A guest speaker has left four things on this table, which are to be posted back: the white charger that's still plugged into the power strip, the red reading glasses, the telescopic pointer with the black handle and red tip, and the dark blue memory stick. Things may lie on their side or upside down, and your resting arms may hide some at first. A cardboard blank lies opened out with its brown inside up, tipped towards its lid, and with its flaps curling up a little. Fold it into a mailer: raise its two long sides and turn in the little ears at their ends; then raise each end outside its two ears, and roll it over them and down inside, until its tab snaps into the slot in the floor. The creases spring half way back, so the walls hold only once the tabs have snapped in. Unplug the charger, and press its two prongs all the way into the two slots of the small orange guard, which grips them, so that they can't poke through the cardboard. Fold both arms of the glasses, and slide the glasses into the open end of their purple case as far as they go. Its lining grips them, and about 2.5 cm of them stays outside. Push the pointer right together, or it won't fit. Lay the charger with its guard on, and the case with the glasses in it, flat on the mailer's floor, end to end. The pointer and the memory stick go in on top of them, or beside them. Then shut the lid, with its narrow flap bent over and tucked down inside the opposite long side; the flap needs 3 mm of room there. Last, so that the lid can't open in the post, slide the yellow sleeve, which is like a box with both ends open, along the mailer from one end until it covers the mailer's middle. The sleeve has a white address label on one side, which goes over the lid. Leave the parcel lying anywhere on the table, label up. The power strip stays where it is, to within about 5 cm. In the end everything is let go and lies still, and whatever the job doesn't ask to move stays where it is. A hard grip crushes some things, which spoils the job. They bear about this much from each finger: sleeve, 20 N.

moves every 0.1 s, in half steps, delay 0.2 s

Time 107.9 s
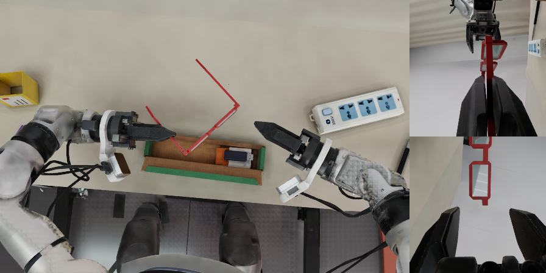C579 R522669288413509548481403484045e570634233 L489675283598485490516598514005e431651260

L500496502
hold
hold
hold
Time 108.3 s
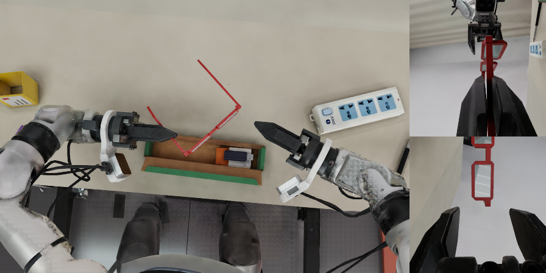C579 R522669288413509548481403484045e570634234 L490674283598484490517598514005e431650260

R483502508
R470504516498500502500
R464502521
R478500515
R482498513
R482500513498502502500
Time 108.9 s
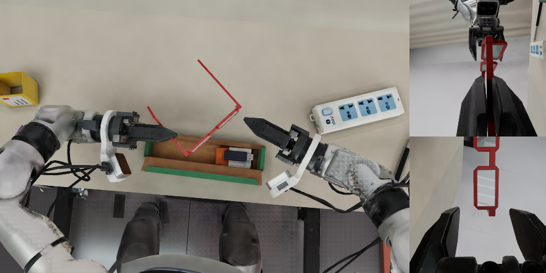C579 R517670290412510547481403485045e568635237 L490674283598484489517598514005e431650260

R477498511
R481498511
R483498510
R483498510
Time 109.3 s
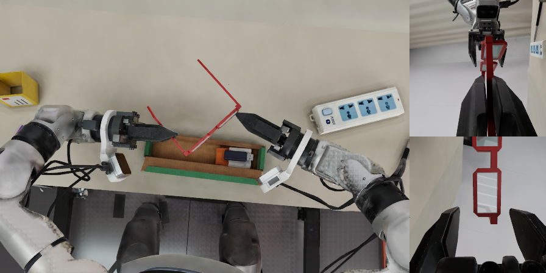C579 R514670292413510548481403485045e567635239 L490674283598484490517598514005e431650260

R485500510
R489498510
R495498507
R499498504
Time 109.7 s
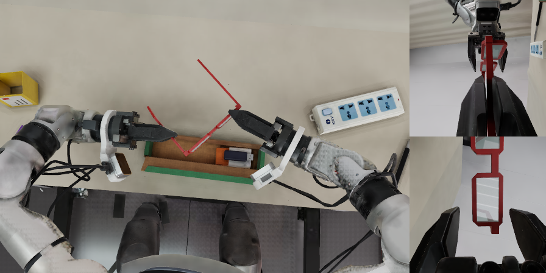C579 R512670293413509548482403486045e566635241 L490674283598484490517598514005e431650260

R498496502
R498496502
R496498503498500502470
R498498502498500500470
R500498500500500500483
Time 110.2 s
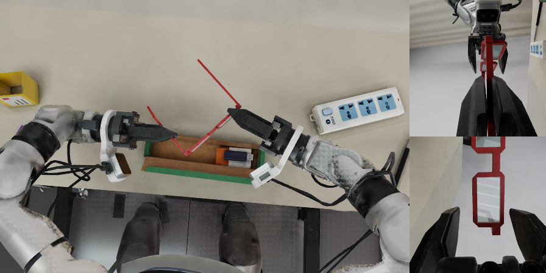C579 R511670294413509548482403486039e566636241 L490674283598484490517598514005e431650260

R500500500500500500490
R500500500500500500490
R500500500500500500490
hold
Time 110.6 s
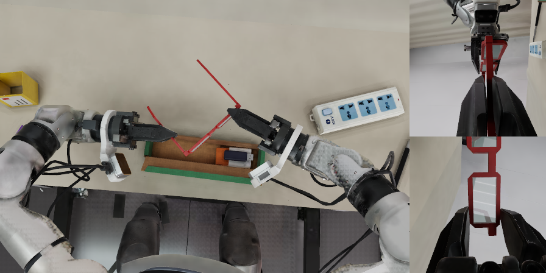C579 R511670294413509548482403486027e566636241 L490674283598485490517598514005e431650260

hold
hold
hold
L500500500500500500514
L500500500500500500514
L500502500500500500510
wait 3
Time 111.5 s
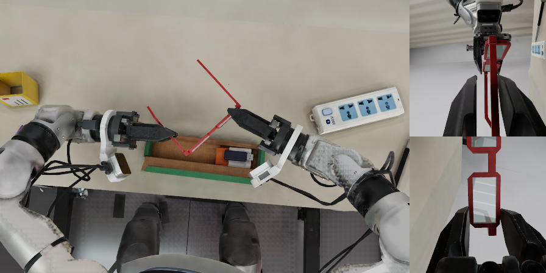C579 R511670294413509548482403486027e566636241 L490674283598483489518597514018e431650260

hold
L470508502
L442514506
L420518507
L436518505
R529502488492496497490 L457502510504500514500
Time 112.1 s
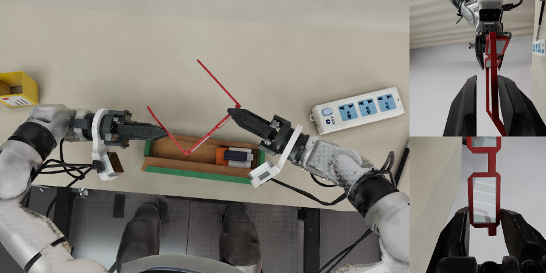C579 R511670294413509548482403486027e566635241 L484675283598482489520597514018e431651260

R555502476485492494490 L476484515513502520500
R574506466478488489490 L475490511510502527500
R557510470481490490490 L479496507505500520500
R550512463476488489490 L483498508506500527500
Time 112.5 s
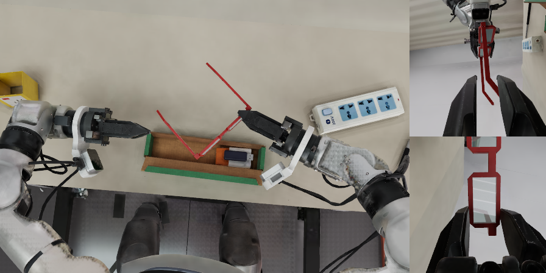C579 R517669292412512546481402490027e567634239 L477676285599490488511598516018e428655257

R551510457470484488490 L483496512509498535500
R524510452464482485490 L496494515512498543491
R491514451461482483490 L508498511508498545491
R454512456464484485490 L529498506507500539493
